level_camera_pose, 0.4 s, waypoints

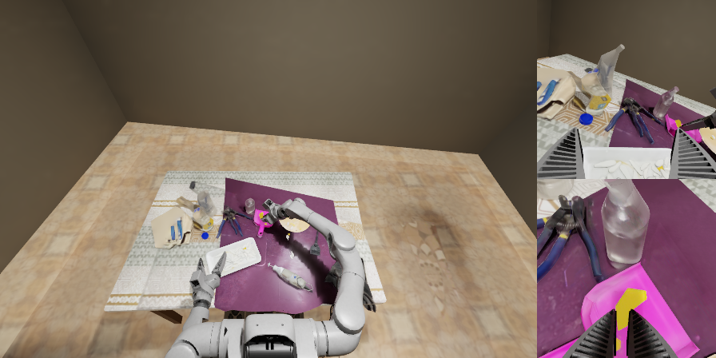R 7 1258 722, -39 86 32, 64 0 77, 15. L -239 1106 414, -2 36 93, 94 -32 14, 119. Camera 1289, 2 77 64, 100 -3 0
R502814430461586532564500577015 L440776354498536593594468514119

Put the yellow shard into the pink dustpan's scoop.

R502816431460586533566501575030
